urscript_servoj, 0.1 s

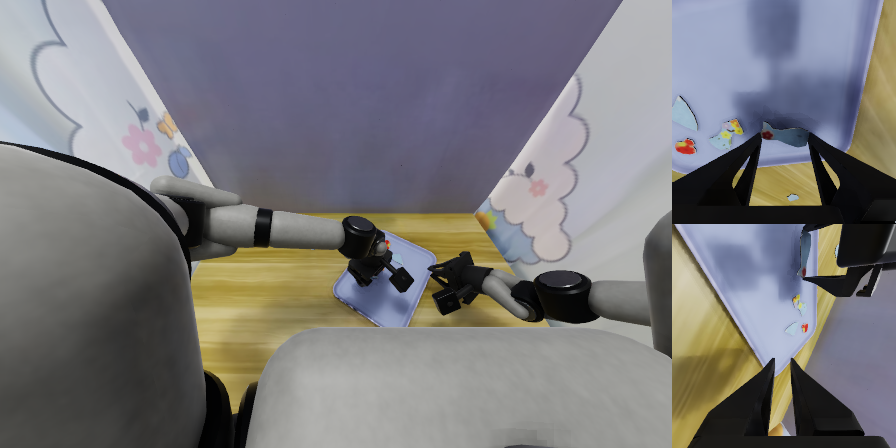R joints -37 92 -82 -131 -43 7 3, 356 -189 76, 58 45 -68, 54 41 74, 19. L joints -55 29 -87 -114 -29 37 -70, 367 -22 34, 0 0 -100, -72 70 0, 57. Torso joints 579. Base. Camera 64 61 560, 69 1 -72, 0 -100 -1
servoj([-0.6423, 1.6074, -1.4334, -2.2880, -0.7454, 0.1158, 0.0475]) # right
rq_move(202) # right
servoj([-0.9660, 0.5038, -1.5105, -1.9874, -0.5127, 0.6542, -1.2182]) # left
rq_move(93) # left
set_torso([0.579])
set_base([0.000, 0.000, 0.0000])

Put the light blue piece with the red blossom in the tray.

rq_move(201) # right
servoj([-0.9536, 0.4975, -1.5111, -1.9676, -0.5188, 0.6542, -1.2116]) # left
rq_move(109) # left
set_base([0.000, 0.000, 0.0004])
